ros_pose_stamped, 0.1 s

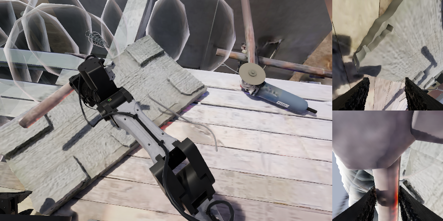R 409 360 182, 40 80 -45, -26 -37 -89, 33. L 52 407 113, 51 -13 -85, 86 13 49, 51. Camera 53 20 796, 44 6 -90, 15 -99 0
right_pose: {position: {x: 0.4092, y: 0.3602, z: 0.1818}, orientation: {x: -0.820, y: 0.226, z: -0.104, w: 0.515}}
right_gripper: {position: 0.0335}
left_pose: {position: {x: 0.0519, y: 0.4071, z: 0.1134}, orientation: {x: 0.648, y: 0.711, z: 0.126, w: 0.241}}
left_gripper: {position: 0.0513}

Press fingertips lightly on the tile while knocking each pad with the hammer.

right_pose: {position: {x: 0.3725, y: 0.2765, z: 0.1854}, orientation: {x: -0.869, y: 0.257, z: -0.057, w: 0.420}}
right_gripper: {position: 0.0000}
left_pose: {position: {x: 0.0526, y: 0.3962, z: 0.1321}, orientation: {x: 0.646, y: 0.712, z: 0.123, w: 0.247}}
left_gripper: {position: 0.0763}
